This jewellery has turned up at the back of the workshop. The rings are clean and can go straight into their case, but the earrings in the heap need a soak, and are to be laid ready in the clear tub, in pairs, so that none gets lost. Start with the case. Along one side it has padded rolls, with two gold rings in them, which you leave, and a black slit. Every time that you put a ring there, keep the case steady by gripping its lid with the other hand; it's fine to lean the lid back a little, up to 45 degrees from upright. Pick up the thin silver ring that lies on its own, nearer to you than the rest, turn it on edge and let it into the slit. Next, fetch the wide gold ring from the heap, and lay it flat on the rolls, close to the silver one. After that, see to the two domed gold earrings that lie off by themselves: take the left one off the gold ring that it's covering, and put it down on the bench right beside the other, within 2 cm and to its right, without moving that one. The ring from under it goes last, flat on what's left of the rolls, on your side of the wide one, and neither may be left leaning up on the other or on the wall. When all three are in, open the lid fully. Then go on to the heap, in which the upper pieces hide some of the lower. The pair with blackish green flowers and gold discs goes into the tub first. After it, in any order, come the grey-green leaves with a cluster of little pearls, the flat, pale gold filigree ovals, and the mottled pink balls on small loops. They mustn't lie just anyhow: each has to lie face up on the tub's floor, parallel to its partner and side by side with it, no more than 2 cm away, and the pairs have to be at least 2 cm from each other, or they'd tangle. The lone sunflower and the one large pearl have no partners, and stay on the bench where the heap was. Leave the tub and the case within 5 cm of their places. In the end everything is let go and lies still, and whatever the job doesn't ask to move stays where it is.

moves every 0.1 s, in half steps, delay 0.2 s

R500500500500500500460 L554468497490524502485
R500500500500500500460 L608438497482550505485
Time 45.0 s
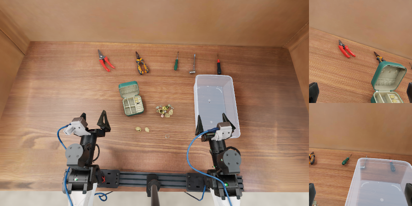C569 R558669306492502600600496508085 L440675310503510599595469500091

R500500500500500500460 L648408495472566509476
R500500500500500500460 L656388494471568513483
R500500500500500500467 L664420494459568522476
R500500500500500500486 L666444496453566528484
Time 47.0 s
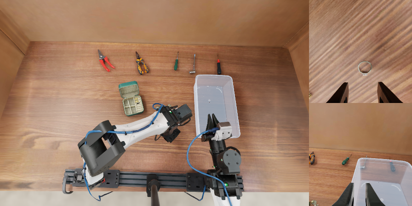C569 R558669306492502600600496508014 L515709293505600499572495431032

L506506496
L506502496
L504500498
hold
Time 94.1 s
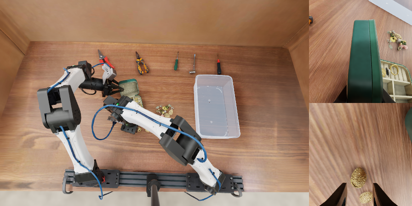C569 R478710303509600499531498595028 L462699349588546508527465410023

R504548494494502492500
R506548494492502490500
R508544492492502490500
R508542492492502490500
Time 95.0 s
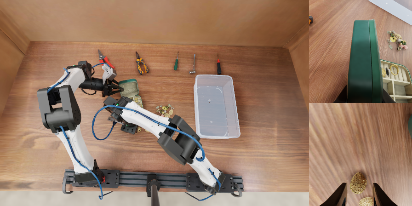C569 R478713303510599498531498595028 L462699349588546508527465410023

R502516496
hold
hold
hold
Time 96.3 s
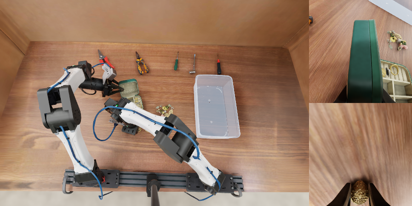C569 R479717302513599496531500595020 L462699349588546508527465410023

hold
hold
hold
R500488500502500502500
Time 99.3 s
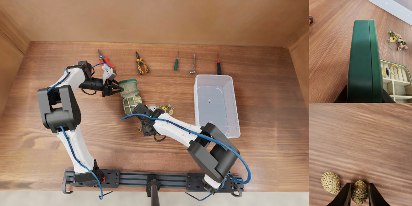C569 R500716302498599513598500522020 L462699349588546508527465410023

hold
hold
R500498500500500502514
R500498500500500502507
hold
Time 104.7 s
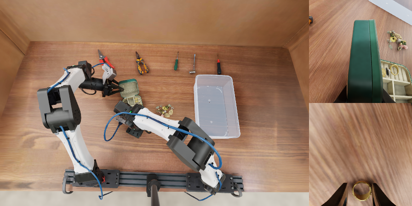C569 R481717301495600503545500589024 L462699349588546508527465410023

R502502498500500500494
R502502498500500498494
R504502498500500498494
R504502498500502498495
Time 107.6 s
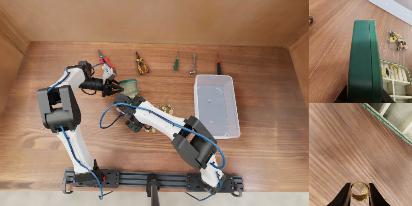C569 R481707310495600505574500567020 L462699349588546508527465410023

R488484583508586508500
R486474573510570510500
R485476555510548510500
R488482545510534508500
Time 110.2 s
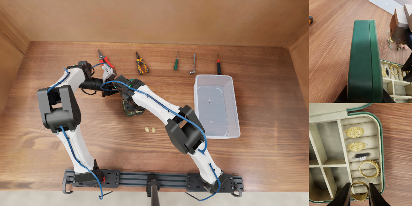C569 R480709327498599511599501512020 L462699349588546508527465410023

R502502496
R502500496
R502500496
R502500496
R502500496
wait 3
R502502496
R504504496498500498500
R506508496
R506510496
R504512498498500498500
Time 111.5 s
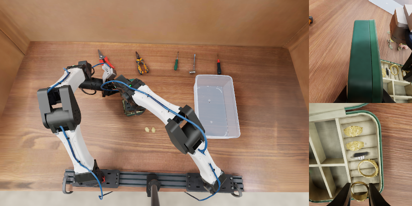C569 R481709326498600510599501512020 L462699349588546508527465410023

R504514498
R504514496
R504512496
R504512496
R504512496
R504512496
R504512496
R504512496
R504508496
R502504498
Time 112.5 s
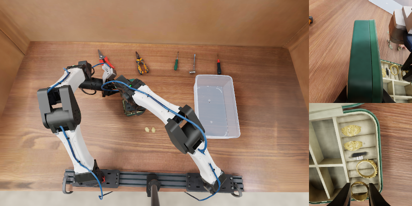C569 R481710326499600509599500512020 L462699349588546508527465410023

hold
hold
hold
R500500500500498498514
R500500500500498498506
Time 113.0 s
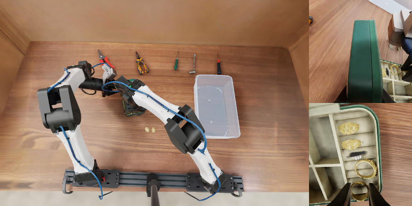C569 R481711326499600509599500512020 L462699349588546508527465410023

hold
hold
hold
R500496502
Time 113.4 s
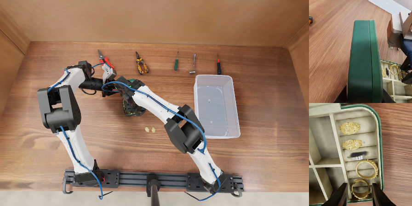C569 R481711326499600508599500512027 L462699349588546508527465410023

R500496504
R498484504502500502500
R498470504504500504500
R498460504506500506500
R498446504508500506500
R538444502506466502500
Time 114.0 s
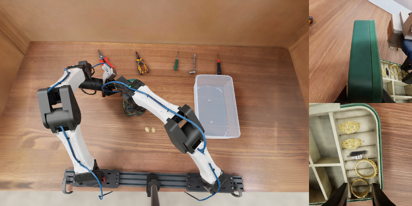C569 R481711325499600508599500512026 L462699349588546508527465410023

R578442500504432498500
R614446496502404496500
R622454496500388496500
R596464493500390502500
R574470492502398506500
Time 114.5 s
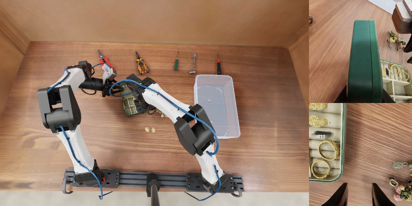C569 R501707325503600504586495552026 L462699349588546508527465410023

R544480492502422508500
R524488491502442508500
R502490494504464510500
R494490494502480510500
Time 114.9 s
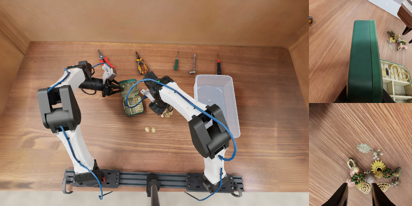C569 R510708325503600502563496578026 L462699349588546508527465410023

R492482496505492512500
R492480496505496512500
R494480496504498510500
R492476496504500510500
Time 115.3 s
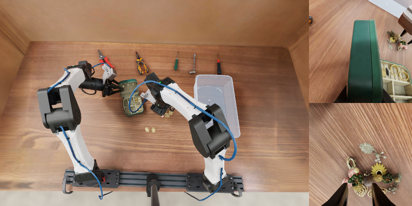C569 R510710324503600502556497583026 L462699349588546508527465410023

R492476498504500510500
R492476498504500510500
R492476498504500510500
R494482498502500508500
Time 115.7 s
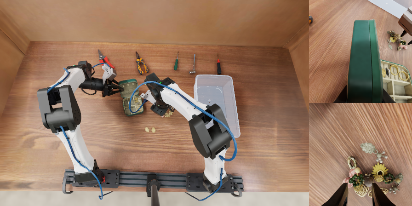C569 R510709324501600502556497583026 L462699349588546508527465410023

R498492498
hold
hold
hold
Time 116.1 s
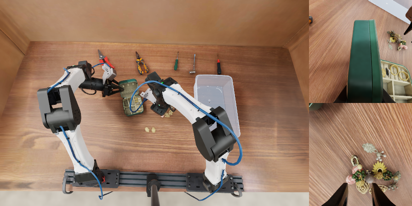C569 R509707324498600504556498583026 L462699349588546508527465410023

hold
L496502508502498502519
L495504514502498502519
L491508526504496502537
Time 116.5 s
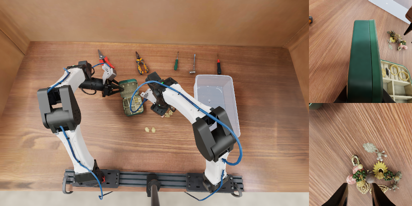C569 R509707324498600504556498583026 L462699349588547508527465410031

L490508539506496500527
L488512545506494500513
L488516543504494500500
L488516539502494500500
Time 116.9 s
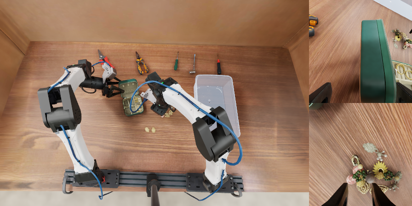C569 R509707324498600504556498583026 L461700353587548511528470409068

L488518539500494500500
L486522535500494500500
L486526533500494500500
L487524527500494500500
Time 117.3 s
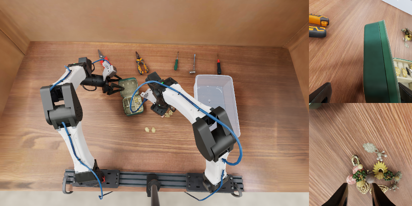C569 R509707324498600504556498583026 L460703358586549513529472408068

L487522525500494500500
L487516521
L489514519
L489510517
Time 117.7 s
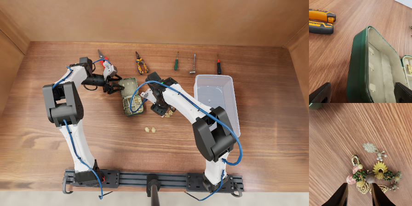C569 R509707324498600504556498583026 L460706359586549513529474408068

L491506514
L491504512
L491502512
L491502512
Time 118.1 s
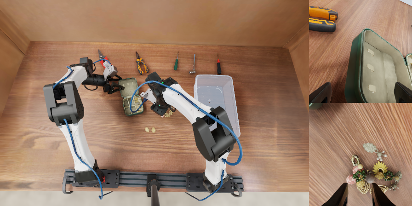C569 R509707324498600504556498583026 L460707360586549513530474408068

L491502512
L492502508
L496502504
hold
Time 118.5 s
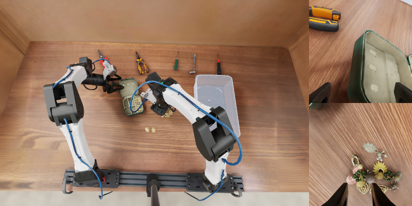C569 R509707324498600504556498583026 L458707361586549515531473409068

hold
hold
hold
R500510502 L494488502502498500500
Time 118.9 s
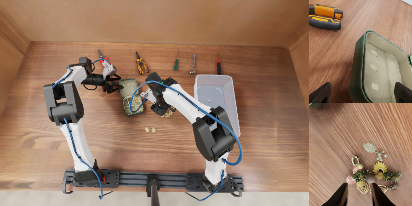C569 R509707324498600504556498583026 L458708361586549515532473409068

R500520502498500496500 L486478505504496500500
R502526500496500496500 L466462508508492502500
R502534500494500494500 L448446511510488502500
R502538498492500494500 L434432511514484503500
R502538498492500494500 L430418511516484505500
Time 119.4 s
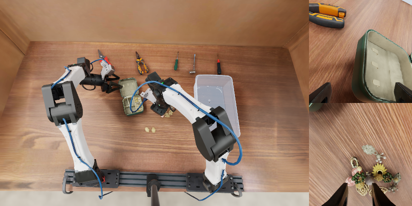C569 R509708324498600504556498583026 L452707362585549519536473411068

R502530500494500496500 L446418507516488505500
R500524500 L462428504514492505500
R502522500 L484446499510496504500
R502520498 L496456498508500504500
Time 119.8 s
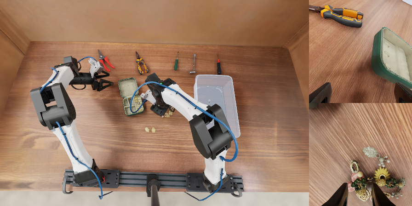C569 R509710324498600502556499583026 L443701364583549528543477413068

R502520498 L502458496506500502500
R502520498496500496500 L502460498506500502500
R502520498496500496500 L502460498506500504500
R502516498 L502460498508500504500
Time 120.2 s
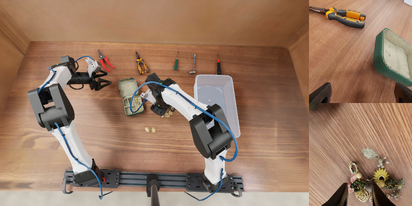C569 R509712324499600502556499583026 L442701364582549529544478413068

R500508500 L502466496506500502500
L502482496
L504502494
L504510494
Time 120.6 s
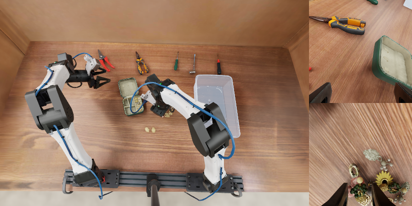C569 R509713324500600501556500583026 L442695365582549531544483412068

L504510496
L502510494
L502510496
L502510496
L502508496
L502506496
L502506498
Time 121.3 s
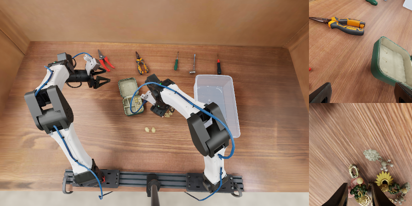C569 R509713324500600500556500583026 L442695364582549531544482412068

hold
hold
R498498500500500500495
R498498500500500500495
R500498500500500500494
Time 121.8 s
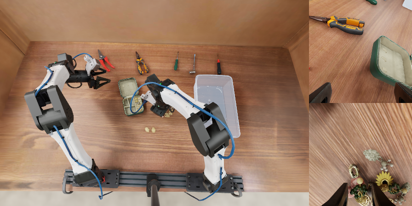C569 R509713324500600500556500583024 L442695364582549531544481412068

R498498502500500500494
R498498500500500500494
R498498502500500500494
R500498502500500500495
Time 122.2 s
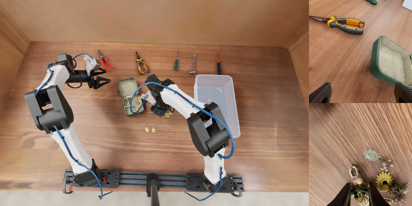C569 R509713324500600500556500583020 L442695364582549531544481412068

R498498502500500500507
hold
hold
hold
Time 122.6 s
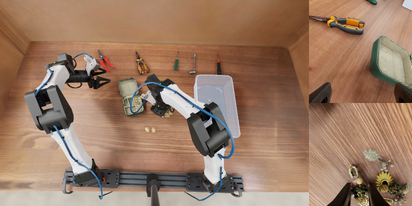C569 R509713324500600500556500583020 L442695364582549531544481412068

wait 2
R500490500502500502500
R500482502504500502500
R500470502506500504500
R498458502508500506500
R498442504512500507500
R496428506514500509500
R532400494514516509500
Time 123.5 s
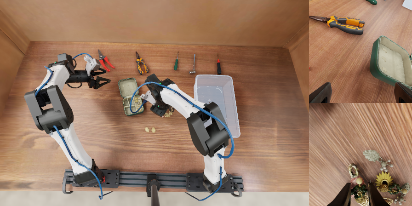C569 R509713324500600500556500583020 L442695364582549531544481412068

R565382481512532507500
R601378473512546505500
R620394464508552504500
R632422456504554502500
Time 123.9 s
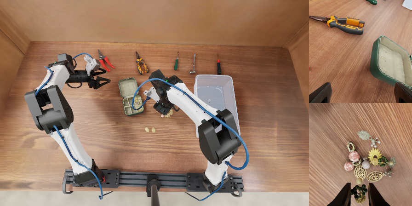C569 R517697322497600505565498576020 L442695364582549531544481412068

R634438451502556500500
R637452443502558500500
R637462441504560500500
R639488437502566500500
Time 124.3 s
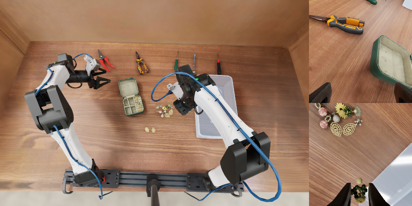C569 R539685316499600506584497554020 L442696364582549531544481412068

R637510437502570500500
R625548440500566500500
R614572446502560500500
R590602452500544500500
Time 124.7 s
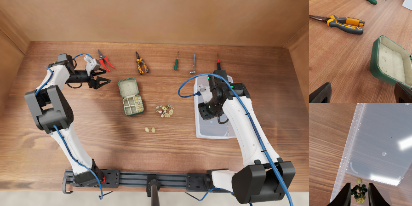C569 R563685308501600507598497520020 L442696364582549531544481412068

R572618454500530500500
R542614460492516502500
R520606463482506505500
R503586474478500505500
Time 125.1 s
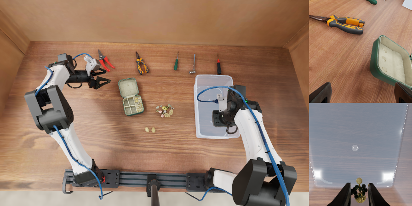C569 R577702304504600509600497498020 L442696364582549531544481412068

R495568476478498505500
R495544482484498505500
R493532486488498505500
R496518490
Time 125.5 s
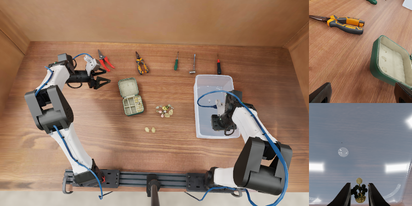C569 R577714302501600497600499497020 L442696364582549531544481412068

R496508496
R498502498
hold
hold
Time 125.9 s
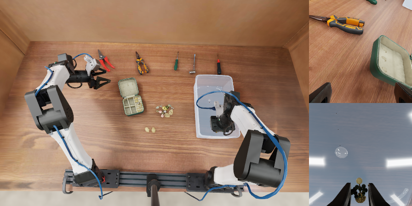C569 R577715301500600494600500498020 L442696364582549531544481412068

hold
R498502498
R498502496
R498502494
R498502494
R498502494
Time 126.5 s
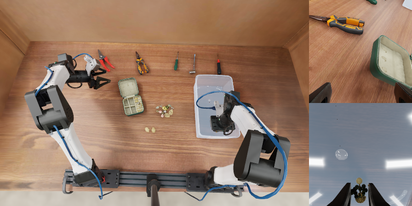C569 R577716301500600495600500498020 L442696364582549531544481412068

R498502494
hold
hold
hold
hold
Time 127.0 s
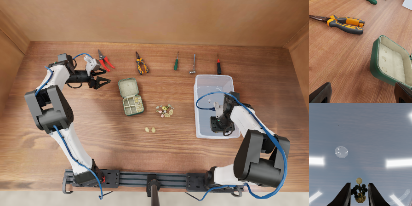C569 R577716300500600494600500498020 L442696364582549531544481412068

hold
hold
hold
hold
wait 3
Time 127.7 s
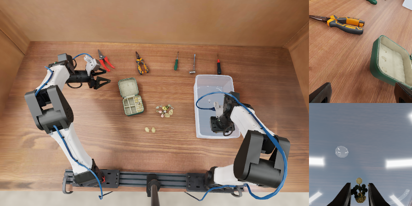C569 R577716301500600495600500498020 L442696364582549531544481412068

R500500500500500500514
R500500500500500500508
hold
hold
hold
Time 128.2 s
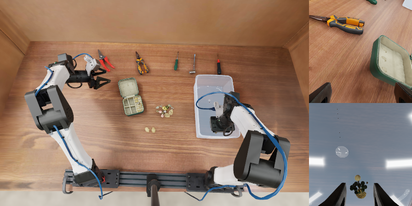C569 R577716301500600495600500498028 L442696364582549531544481412068

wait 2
R500484502506500498500
R500468502510500498500
R500442502518500495500
R500426496520500495500
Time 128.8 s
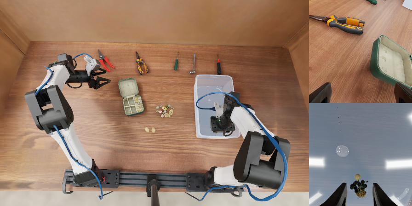C569 R577714301501600498600499498028 L442696364582549531544481412068

R482400505514504495500
R465382516506508500500
R436380549506520502500
R418384574512532501500
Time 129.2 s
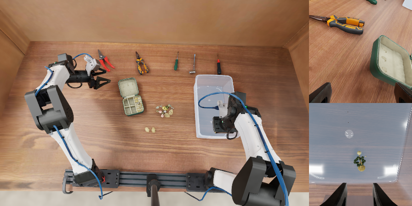C569 R573697300502600502600498498028 L442696364582549531544481412068

R394418577510546504500
R380452578504558506500
R374498576496566508500
R373522574494570508500
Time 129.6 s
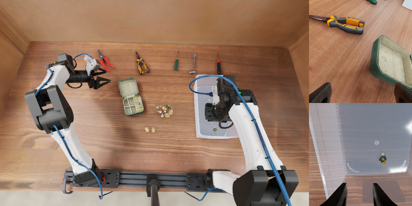C569 R558684310501600508599500487028 L442696364582549531544481412068

R377546572496568508500
R377558572498566508500
R381570568496564506500
R383578566496564506500
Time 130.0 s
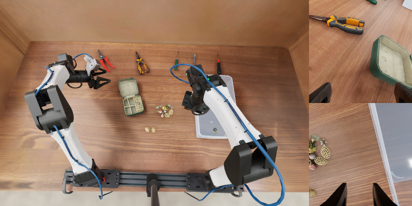C569 R537690321499600507592504461028 L442696364582549531544481412068

R404578553496554504500
R426574540496546504500
R455558526496532500500
R471548519498520498500
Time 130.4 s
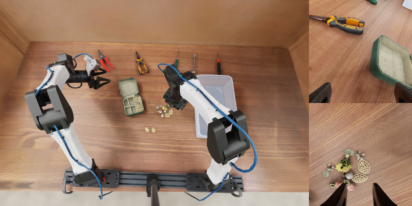C569 R522703328497600505579505439028 L442696364582549531544481412068

R483536515498512498500
R487530511498506498500
R490524506
R490520506
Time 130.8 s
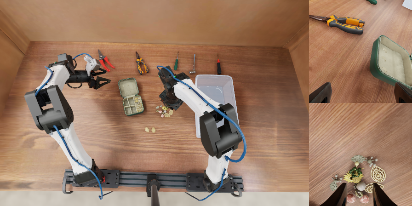C569 R520708330497600504574505433028 L442696364582549531544481412068

R490520504
R492520504
R492518504
R492518504
R492512504
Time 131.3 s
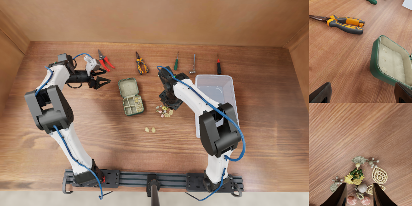C569 R519709330497600504574505433028 L442696364582549531544481412068

R492504506
R494496508
R498496506
hold
